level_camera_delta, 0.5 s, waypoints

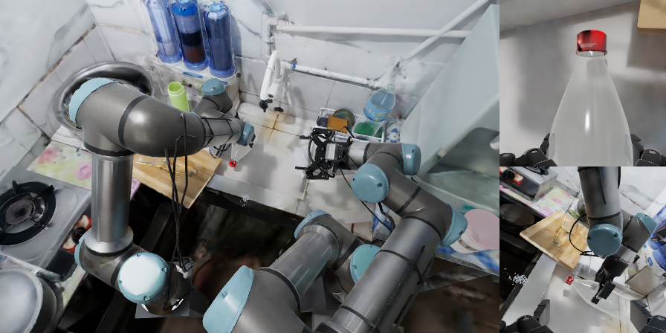R 156 732 479, -71 57 43, 14 -48 87, 87. L -20 994 691, 33 94 -11, -87 34 34, 78. Camera 986, 1 86 51, 100 -1 0

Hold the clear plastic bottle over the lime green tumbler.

R500500500500500500501 L500466501500500500460
